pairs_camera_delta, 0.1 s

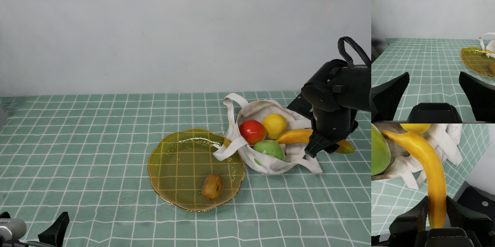R 335 43 524, 50 48 72, 69 -72 1, 32. L -257 164 389, 5 -37 93, 100 -3 -7, 100. Camera 538, -2 -69 -72

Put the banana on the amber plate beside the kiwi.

R: position x=+4 y=-31 z=-42 rotation rx=+4.2 ry=-6.5 rz=-0.7 grip=-32
